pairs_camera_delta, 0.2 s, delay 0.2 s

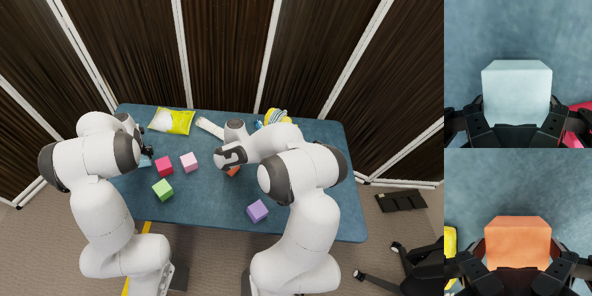R 51 84 1194, 0 55 83, -64 64 -43, 82. L -413 53 1209, -1 54 84, 98 -15 11, 66. Camera 1099, 1 -54 -84

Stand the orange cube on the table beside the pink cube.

R: position x=-4 y=-2 z=+8 rotation rx=+0.8 ry=-0.4 rz=+0.3 grip=-55 | L: position x=+2 y=+4 z=-5 rotation rx=+0.0 ry=-0.1 rz=+0.0 grip=+19
